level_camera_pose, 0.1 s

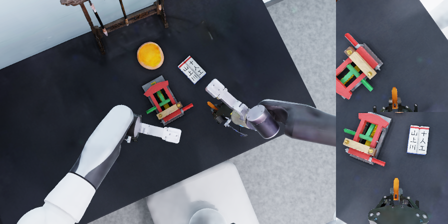R 167 1196 153, -39 88 27, 65 6 75, 11. L -101 1199 85, 9 100 2, -19 3 -98, 11. Camera 1274, 0 99 12, 100 0 0
R542799288461588527565506575011 L475800271509600502481503402011

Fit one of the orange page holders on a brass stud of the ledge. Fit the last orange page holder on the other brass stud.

R544798291455586523554506584000 L480798274512599503496504400000
